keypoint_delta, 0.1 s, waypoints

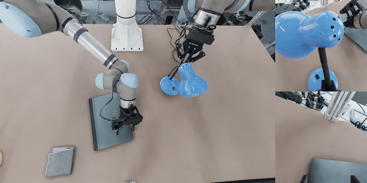R -36 668 61, -7 76 -65, -92 -30 -25, 87. L 238 441 350, -16 91 -39, -92 0 39, 13. Camera 704, 4 91 42, 100 -5 0

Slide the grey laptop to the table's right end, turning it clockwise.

R497509499504501501495500500 L499500500514501495489500505
